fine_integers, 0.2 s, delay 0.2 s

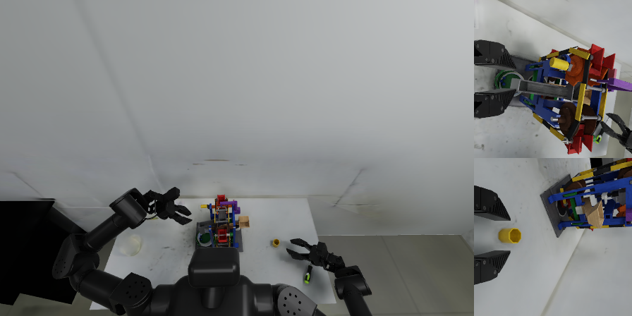R 281 -383 93, 49 70 -51, 82 -57 0, 49. L 370 156 274, 9 -55 -83, -98 -21 3, 32. Camera -91 -56 1232, 67 -3 -74, -2 -100 2
28073,-38254,9339,-21259,-11030,-12020,4919,37024,15602,27350,21007,-16726,6075,3157

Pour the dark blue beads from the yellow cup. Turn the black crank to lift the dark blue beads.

28056,-38225,9347,-21258,-11036,-12024,5030,35245,16333,25653,22505,-17170,4788,3218
